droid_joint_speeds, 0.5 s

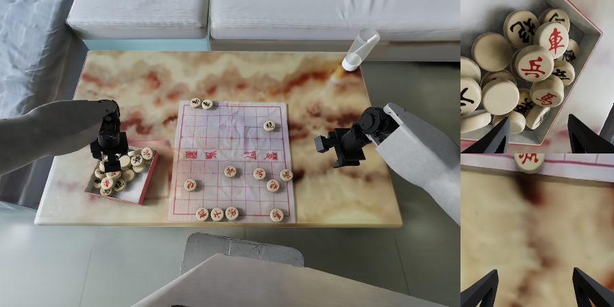R joints -26 -52 50 102 25 -25 80, 468 -225 139, -8 13 -99, 97 23 -4, 67. L joints 44 74 -83 -97 -36 -29 76, 373 507 101, -26 32 -91, -41 82 40, 52. Torso joints -485. Base. Head 8 68. Camera 154 66 822, 37 5 -93, 15 -99 0

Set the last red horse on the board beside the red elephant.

[0.00, 0.00, 0.00, 0.00, 0.00, 0.00, 0.00, 0.24, 0.00, -0.01, -0.02, 0.07, -0.10, -0.08, -0.04, 0.43, 0.000, 0.000, 0.000, 0.000, 0.00, 0.00]
